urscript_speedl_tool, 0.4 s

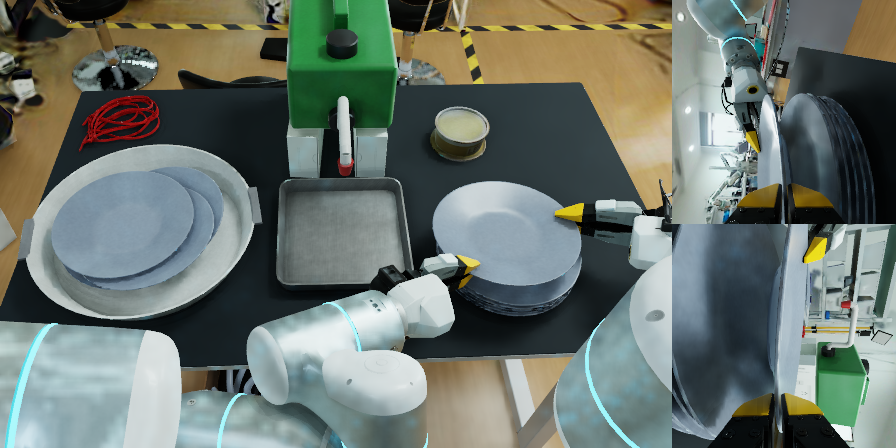R 402 753 631, -90 29 34, -27 -96 11, 4. L 228 748 520, 83 26 49, -17 96 -23, 4. Camera 845, 1 78 63, 100 -1 0

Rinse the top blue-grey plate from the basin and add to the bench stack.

speedl(in_tool([-0.003, -0.007, -0.012, 0.00, 0.00, 0.00]), a=5) # right
rq_move(255) # right
speedl(in_tool([0.009, 0.000, 0.011, 0.00, 0.00, -0.01]), a=5) # left
rq_move(255) # left
